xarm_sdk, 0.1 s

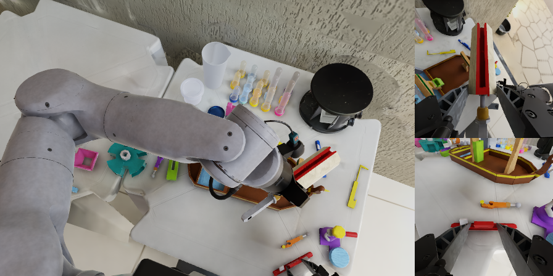R 168 -227 20, 51 49 -70, 69 -72 0, 47. L 284 -97 310, 16 -47 -87, -52 -79 33, 46. Camera 100 12 897, 37 13 -92, 34 -94 0
right.set_servo_cartesian([167.7, -227.1, 19.7, 179.8, -45.4, 44.2])
right.set_gripper_position(482)
left.set_servo_cartesian([283.6, -97.0, 310.5, 159.2, -21.7, -25.7])
left.set_gripper_position(472)

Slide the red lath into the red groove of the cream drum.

right.set_servo_cartesian([168.8, -225.9, 19.0, 180.2, -45.6, 43.9])
right.set_gripper_position(26)
left.set_servo_cartesian([283.6, -97.0, 310.4, 159.1, -21.8, -25.7])
left.set_gripper_position(0)
